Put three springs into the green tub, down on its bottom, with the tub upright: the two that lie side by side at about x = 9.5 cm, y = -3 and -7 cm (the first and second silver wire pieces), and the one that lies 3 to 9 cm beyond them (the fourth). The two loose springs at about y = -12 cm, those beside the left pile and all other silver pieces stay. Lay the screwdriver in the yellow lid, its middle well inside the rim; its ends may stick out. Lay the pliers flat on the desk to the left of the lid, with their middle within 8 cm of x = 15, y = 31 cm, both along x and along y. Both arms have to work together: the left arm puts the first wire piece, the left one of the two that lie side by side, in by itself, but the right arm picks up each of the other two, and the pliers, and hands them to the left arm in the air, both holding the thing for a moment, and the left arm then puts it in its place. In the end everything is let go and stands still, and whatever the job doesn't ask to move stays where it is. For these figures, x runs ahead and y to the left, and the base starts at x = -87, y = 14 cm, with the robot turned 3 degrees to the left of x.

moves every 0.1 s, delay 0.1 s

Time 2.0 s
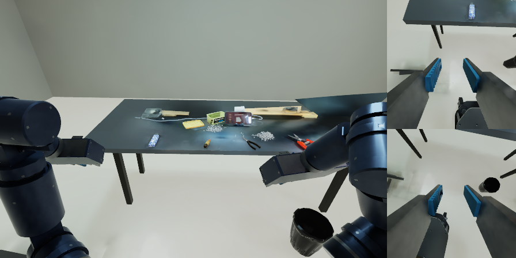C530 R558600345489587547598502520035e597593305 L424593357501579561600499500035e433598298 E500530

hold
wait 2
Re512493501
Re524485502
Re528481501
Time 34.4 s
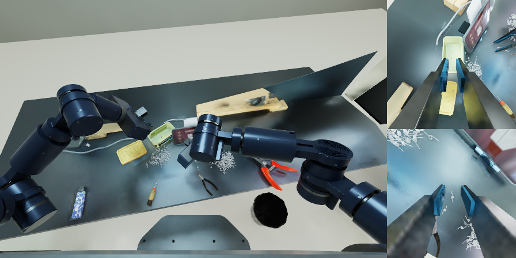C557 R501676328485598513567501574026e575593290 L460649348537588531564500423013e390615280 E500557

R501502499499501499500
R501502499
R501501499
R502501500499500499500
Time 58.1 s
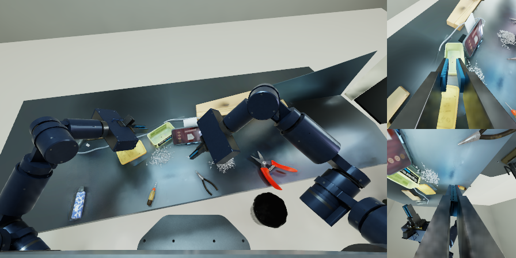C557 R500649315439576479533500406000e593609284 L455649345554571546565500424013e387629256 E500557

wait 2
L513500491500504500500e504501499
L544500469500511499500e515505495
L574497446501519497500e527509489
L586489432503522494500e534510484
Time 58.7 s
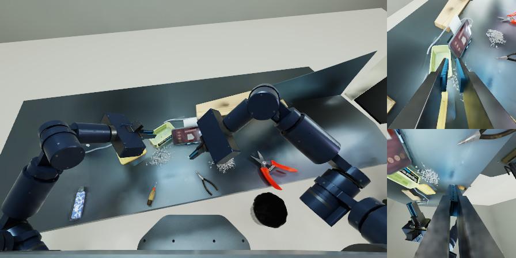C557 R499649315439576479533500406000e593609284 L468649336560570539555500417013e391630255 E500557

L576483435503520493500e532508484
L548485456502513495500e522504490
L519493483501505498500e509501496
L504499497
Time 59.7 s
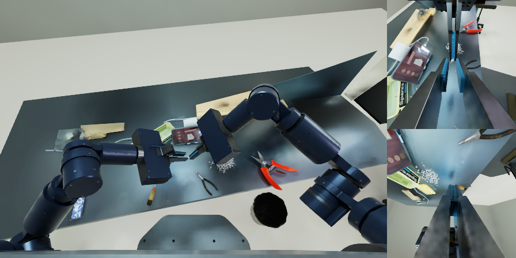C557 R499649315439576479533500406000e593609284 L495645314573564526533500406013e402633250 E500557

L505504502
L503502501
L502501501e508501496
L501500501500499500488e507501496
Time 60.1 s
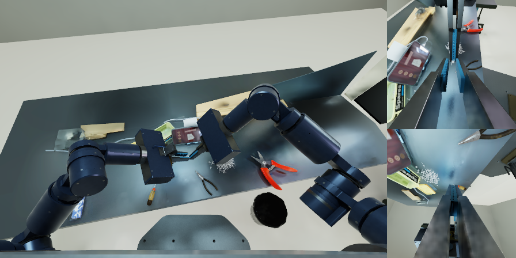C557 R499649315439576479533500406000e593609284 L497646315573564526533500406013e403633250 E500557

L501500500500499500488
hold
hold
hold
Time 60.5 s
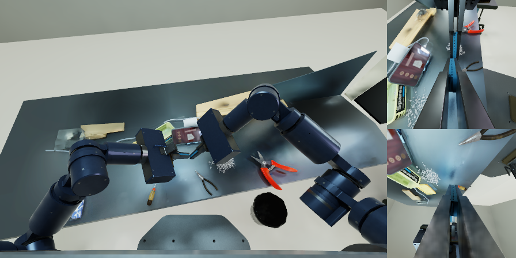C557 R500649315439576479533501406000e593609284 L497646315573563526534500406000e405633249 E500557

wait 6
R500500500500500500516
R500500500500500500516
R500500500500500500506
hold
hold
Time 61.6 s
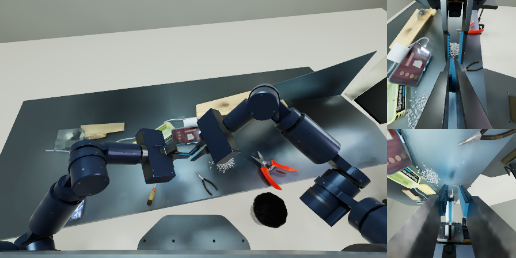C557 R499649315439576479533501406017e593609284 L497646316573563526534500406000e405633249 E500557

hold
R508493503500500500540 L497492499
R515487506500500500540 L495484498
R520481508500500500522 L494475498
R523476508 L493468498
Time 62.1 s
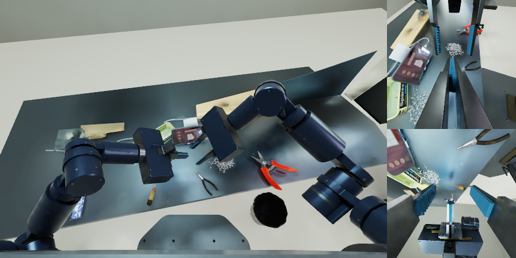C557 R504646316439576479533500406057e595608285 L495642314572564526534499406000e405633250 E500557

R513485505 L496480499
R503496502 L500495500
hold
hold
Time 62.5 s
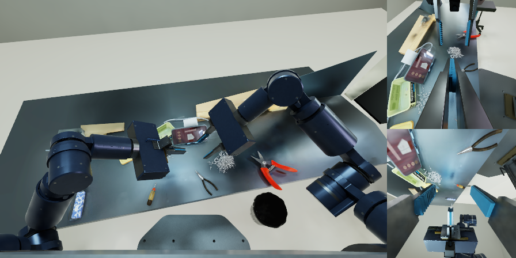C557 R509640319439576479533501406057e598606287 L494635315572564527534500406000e405631254 E500557

hold
L495508510499497501500e497499502
L480530537498490503500e487499503
L458552565497483505500e477498504
L438561576497478506500e473497504
L432555569498479505500e475496503
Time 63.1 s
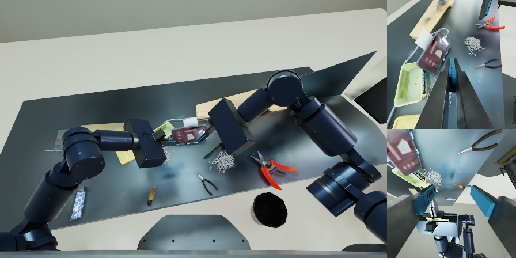C557 R509640319439576479533501406057e598606287 L482651333563569536551499414000e400631254 E500557

L450536545499486503500e483497502
L479513518499494501500e493498501
L496501503
hold
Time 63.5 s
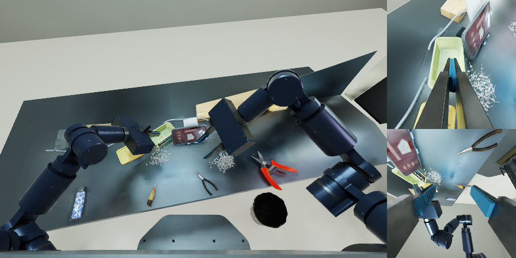C557 R509640319439576479533501406057e598606287 L465664348553572545565499424000e394630255 E500557

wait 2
L501505502
L502510503
L502511503
L503511503
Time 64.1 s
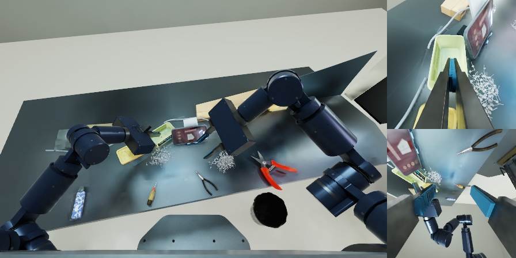C557 R509640319439576479533501406057e598606287 L465666349553572545565499424000e394630255 E500557

L503511503
L503512502
L503512502
L503511502
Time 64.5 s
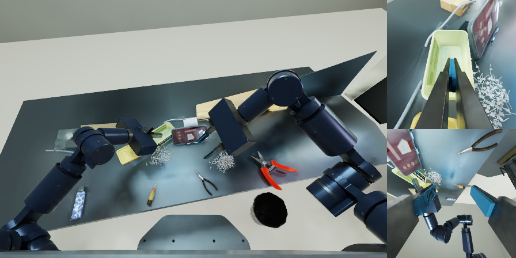C557 R509640319439576479533501406057e598606287 L467671351553572545565500424000e395630255 E500557

L502508502
L502506501
L501503501501500500514
L500501500501500500512
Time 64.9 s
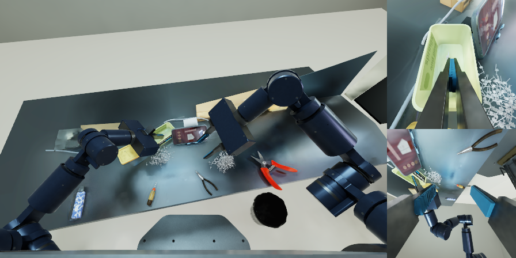C557 R509640319439576479533501406057e598606287 L468674352554571545565500424005e396630255 E500557

hold
hold
hold
hold
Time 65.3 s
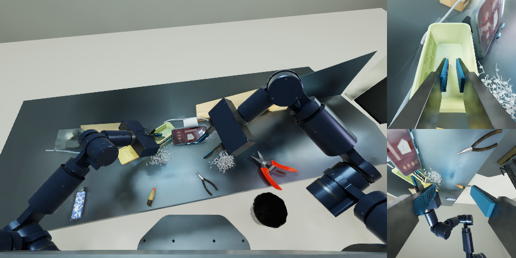C557 R509640319439576479533501406057e598606287 L468674351554571545565500424013e395630255 E500557

L496482497
L492465493
L485460488495500506500
L480461484490500513500
L474461480489501515524
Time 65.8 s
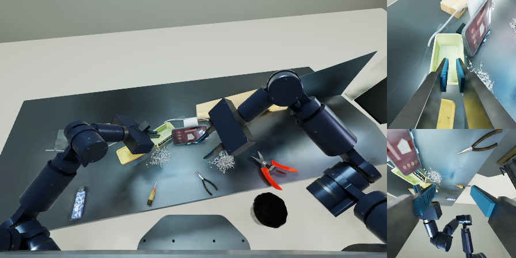C557 R509640319439576479533501406057e598606287 L463662347549577541565499424013e394629259 E500557

L470463476489501514523
L482479486494500508507
L495494497
hold
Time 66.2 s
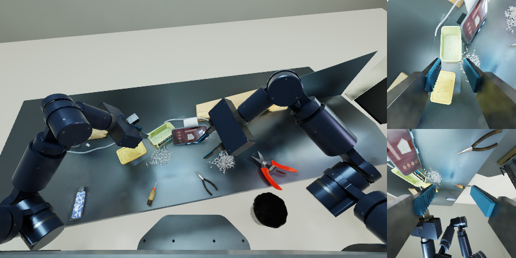C557 R509640319439576479533501406057e598606287 L454649340537587532565501424036e395623271 E500557

hold
hold
L501503498499500500500e502501499
L502510491498498501500e506504494
L504519482496495503500e511509486
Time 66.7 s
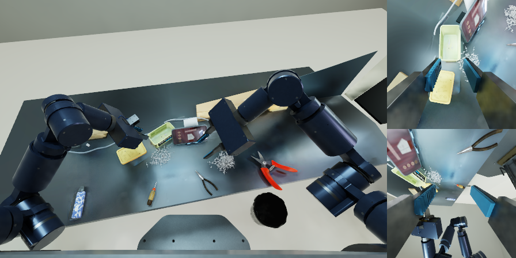C557 R509640319439576479533501406057e598606287 L455651339536588531565500424036e396624270 E500557

L506527473494493504500e518513479
L507530465494491505500e522515471
L508530458493489505500e525516465
L509527454493487505500e528514461
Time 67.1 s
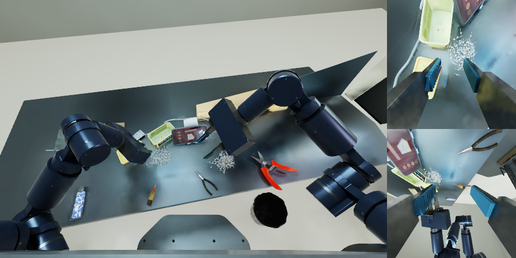C557 R509640319439576479533501406057e598606287 L457662327526593527574499433036e403629260 E500557

L510522452494486504500e530512458
L509517452495485504500e530508456
L508511452495484504500e530504456
L506505455495484503500e529500459
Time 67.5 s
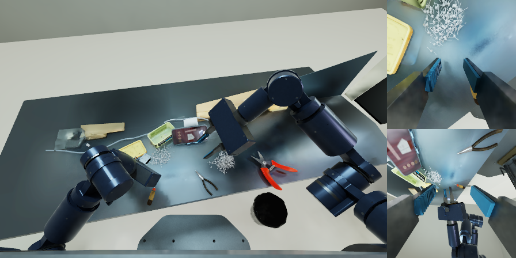C557 R509640319439576479533501406057e598606287 L460671307515596524587499451036e415633243 E500557

L504500460496484502500e526497462
L503497465497485502500e523495467
L502496471497487501500e519495473
L501496479498490501500e514495480
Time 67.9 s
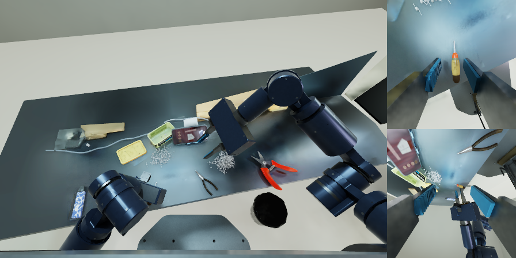C557 R509640319439576479533501406057e598606287 L462670291506598521596500472036e426633228 E500557

L500497488499495501500e508497488
L500499495e503499495
hold
hold
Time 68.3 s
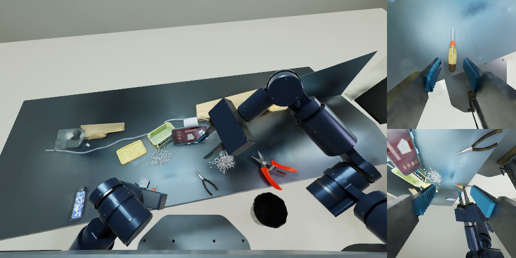C557 R509640319439576479533501406057e598606287 L462670287504598520598500479036e429631223 E500557

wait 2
L500506501500501499500
L501512502500503499500
L500511501500504500500
L500511501500504500500
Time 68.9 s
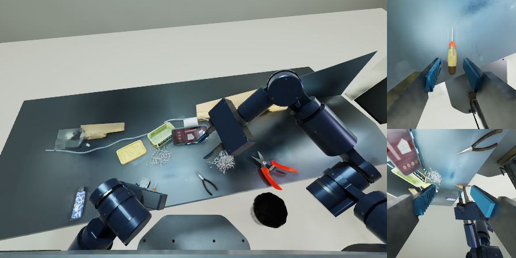C557 R509640319439576479533501406057e598606287 L462672287505598520597499476036e427632222 E500557

L501513501500504500500e497500495
L501511501500503500500e500499494
L500508500
L500506501
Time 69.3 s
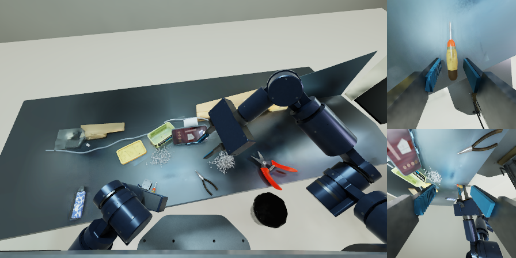C557 R509640319439576479533501406057e598606287 L463677288506598520596500472036e426632221 E500557

L500503501500500500471
L500500500500500500471
L500500500500500500488
L500500500500500500491
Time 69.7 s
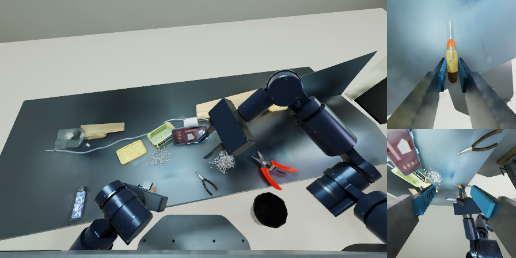C557 R509640319439576479533501406057e598606287 L463678288506598520596500471017e425632221 E500557

L500500500500500500491
L500500500500500500491
L500494500
L500487500
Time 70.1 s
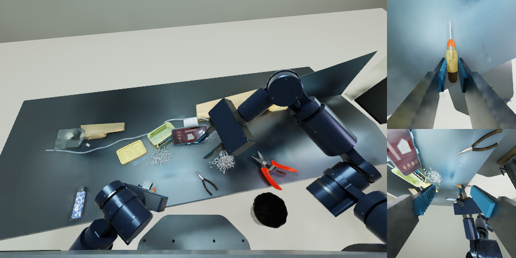C557 R509640319439576479533501406057e598606287 L463678288506598520596500471017e425632222 E500557

L494475511500508500490
L488465522500516500490
L493477516500510500490
L499494505
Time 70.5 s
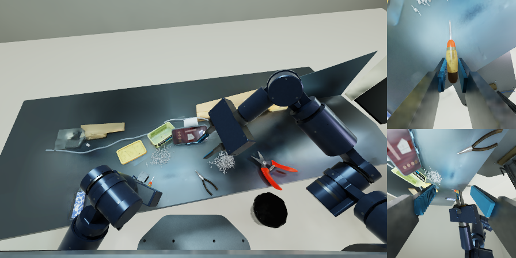C557 R509640319439576479533501406057e598606287 L460668293509598518591500459017e427632229 E500557

hold
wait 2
L498501502500501500490e499500502
L494503506499505502490e495501508
L489506513499510503490e491501516
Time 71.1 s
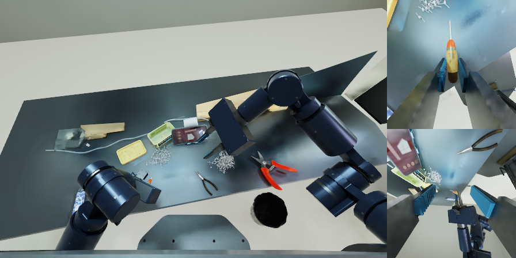C557 R509640319439576479533501406057e598606287 L459668294509598518590500456017e426632232 E500557

L483508521499514504490e486501522
L478509527498517505490e483500528
L474507531498518504490e481498533
L471504535498518503490e479496535
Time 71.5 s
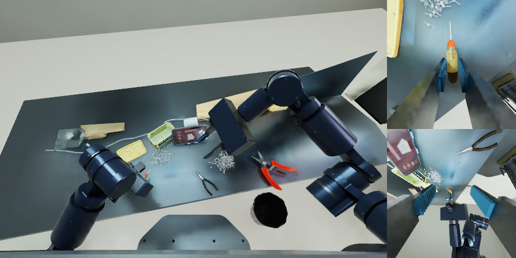C557 R509640319439576479533501406057e598606287 L451671302506599513577503437017e421632242 E500557

L469499537498518501490e478493537
L471493538498518499490e478491538
L473489538499516497490e479488536
L475485536500514496490e481487532
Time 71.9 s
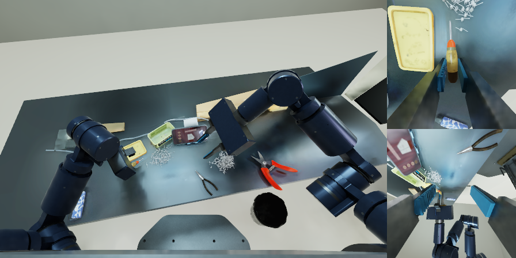C557 R509640319439576479533501406057e598606287 L439671317509599508556501417017e412629257 E500557

L479483532501513495490e483487528
L484483527502510495490e485488522
L489485521502507496490e489491516
L494491512502504497490e494494509
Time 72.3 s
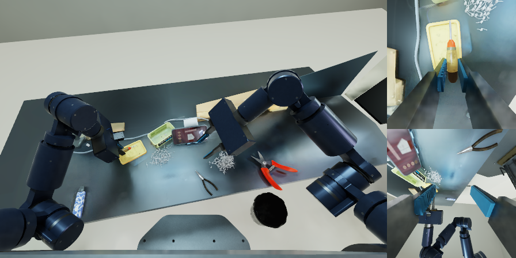C557 R509640319439576479533501406057e598606287 L431664330517598507541499409017e405625267 E500557

L497496505e498498503
hold
hold
hold
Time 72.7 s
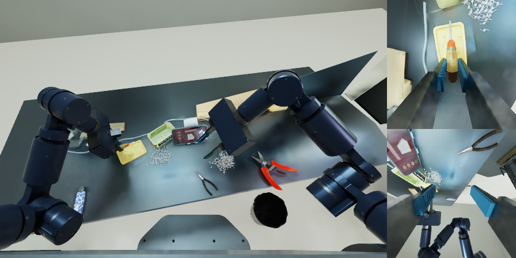C557 R509640319439576479533501406057e598606287 L430663332519598508539500408017e403624269 E500557

hold
L503510502e494501499
L506529503e482503495
L505533501e479504493
L502518499e489502497
L500504500
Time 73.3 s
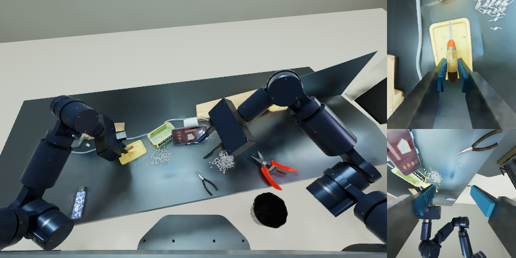C557 R509640319439576479533501406057e598606287 L432672333519598508539500408017e398625268 E500557

hold
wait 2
L501506500
L502512500499499500490
L502510500
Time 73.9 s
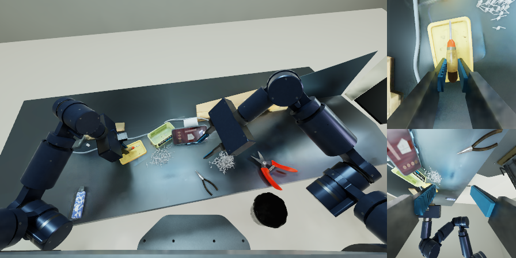C557 R509640319439576479533501406057e598606287 L432674333519598508539500408017e398625267 E500557

L501506501
L501505500
L501502500500500501515
L500500500500500500515
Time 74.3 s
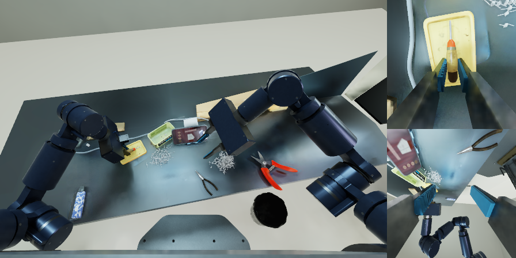C557 R509640319439576479533501406057e598606287 L432677333519598508540500408021e398625267 E500557

L500500500500500500506
hold
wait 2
L500492501
L500485500
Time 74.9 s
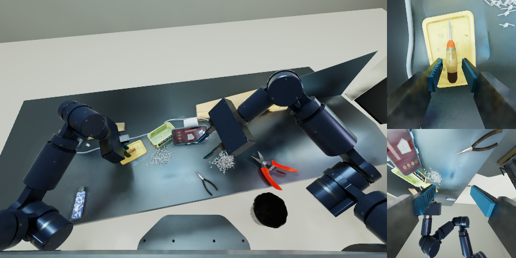C557 R509640319439576479533501406057e598606287 L432677333519598507539499408031e398625267 E500557

L500467500
L500452501
L501447502
L501447501
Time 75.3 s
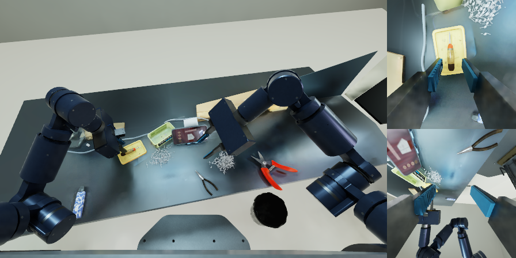C557 R509640319439576479533501406057e598606287 L432662333518598507540499408031e400622273 E500557

L501447501
L500447501
L500469501e497485517
L501491501e492495506
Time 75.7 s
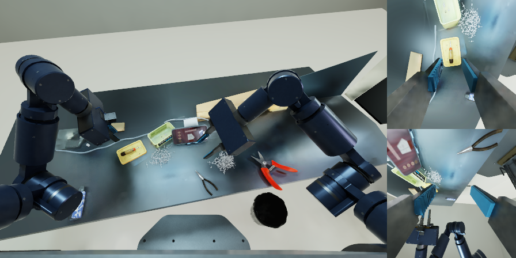C557 R509640319439576479533501406057e598606287 L433641333519598507540499408031e404614282 E500557

hold
hold
hold
R501502499500501499500e500501499
R502508497499503496500e498503497
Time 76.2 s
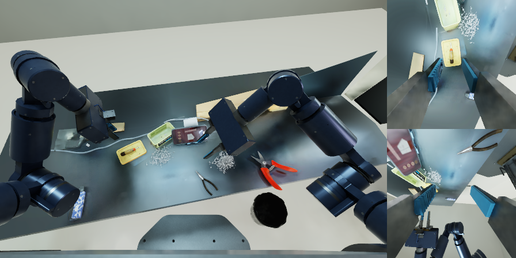C557 R509640318439576479533501405057e598607287 L433639333519598507540499408031e402613284 E500557

R504516494498505493500e496506494
R505523490497507491500e494510490
R506528488497509489500e493513486
R507530486497511488500e492514484
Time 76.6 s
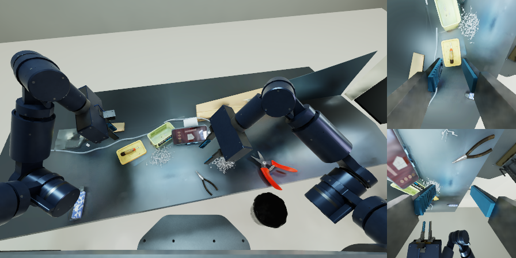C557 R511648316446582482523494403057e596610284 L433639333519598507539499408031e402613284 E500557

R508531484497513487500e491516481
R509530483498516486500e489517478
R508527483499518487500e489517476
R507523483500519488500e489516475
